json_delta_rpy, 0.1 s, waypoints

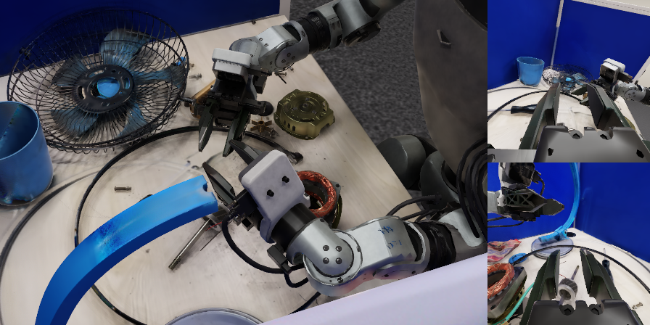R 313 -49 138, 52 85 -2, 85 -52 1, 25. L 317 19 191, 40 -91 8, -90 -37 24, 35. Camera 418 430 668, -19 -63 -75, -96 29 0

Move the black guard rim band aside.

{"right": {"position": {"x": -10.0, "y": -4.0, "z": -6.8}, "rotation": {"roll": -5.7, "pitch": -0.3, "yaw": 5.0}, "grip": 0.32}, "left": {"position": {"x": -0.3, "y": -0.6, "z": 0.3}, "rotation": {"roll": 0.1, "pitch": -0.2, "yaw": -0.1}}}
